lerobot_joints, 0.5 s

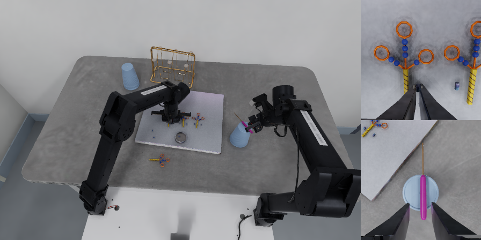R joints -1 76 63 -52 -15 -30, 311 -264 166, 39 25 -89, 54 -84 0, 23. L joints -33 129 104 -60 -5 -34, 383 63 27, 8 2 -100, 1 -100 -2, 3. Camera -166 2 853, 57 2 -82, 6 -100 2
{"right_j1.pos": -1.4, "right_j2.pos": 76.3, "right_j3.pos": 63.1, "right_j4.pos": -51.7, "right_j5.pos": -15.2, "right_j6.pos": -30.4, "right_grip.pos": 26, "left_j1.pos": -33.5, "left_j2.pos": 129.5, "left_j3.pos": 104.0, "left_j4.pos": -60.1, "left_j5.pos": -4.9, "left_j6.pos": -33.7, "left_grip.pos": 3}

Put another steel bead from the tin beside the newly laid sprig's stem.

{"right_j1.pos": -1.4, "right_j2.pos": 76.3, "right_j3.pos": 63.1, "right_j4.pos": -51.7, "right_j5.pos": -15.2, "right_j6.pos": -30.4, "right_grip.pos": 27, "left_j1.pos": -33.3, "left_j2.pos": 129.6, "left_j3.pos": 104.2, "left_j4.pos": -59.5, "left_j5.pos": -4.5, "left_j6.pos": -33.6, "left_grip.pos": 18}
